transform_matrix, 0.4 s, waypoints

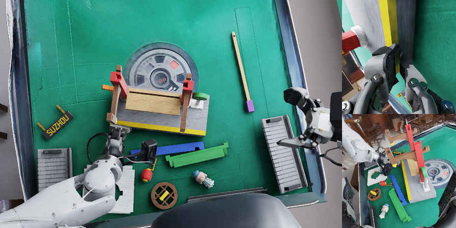R 324 -222 332, 36 93 -4, 90 -36 -26, 120. L 385 162 39, 71 -21 -67, -64 19 -74, 0. Camera 216 33 1147, 17 -2 -98, -13 -99 0
right matrix: 0.258 0.896 0.361 0.324 -0.054 -0.360 0.932 -0.222 0.965 -0.260 -0.044 0.332; gripper: 0.120
left matrix: -0.285 -0.643 0.711 0.385 -0.958 0.192 -0.211 0.162 -0.001 -0.741 -0.671 0.039; gripper: 0.000

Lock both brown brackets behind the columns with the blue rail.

right matrix: 0.258 0.896 0.361 0.323 -0.054 -0.360 0.931 -0.221 0.965 -0.260 -0.044 0.331
left matrix: -0.321 -0.636 0.702 0.391 -0.947 0.217 -0.237 0.165 -0.001 -0.741 -0.672 0.041
